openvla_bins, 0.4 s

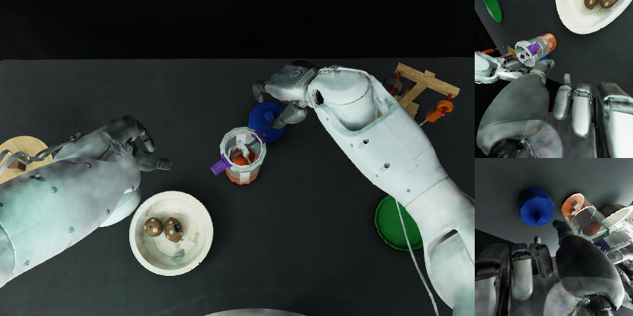R 68 -101 913, -22 33 92, 37 90 -23, 45, tips -57 -64 201, -54 -120 200, -26 -72 102, -8 -80 92, 10 -87 83. L -144 -3 768, 38 32 87, -64 -59 50, 36, tips -47 75 194, -45 119 194, -23 77 100, -6 82 91, 13 89 80. Camera 951, 0 -24 -97

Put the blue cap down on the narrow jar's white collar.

128 128 130 129 128 128 119 128 128 128 128 128 128 128 128 128 128 128 128 128 128 128 128 128 128 128 128 128 100 128 128 128 128 128 128 128 128 128 128 128 128 128 128 128
